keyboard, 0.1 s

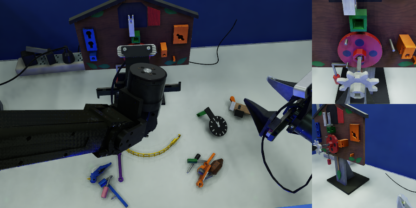R 226 430 432, -69 -8 72, 72 0 70, 89. L -41 428 488, -8 27 96, 100 1 8, 15. Camera 618, 0 73 68, 100 0 0

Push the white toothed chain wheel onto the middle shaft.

L> r1 w1 x15
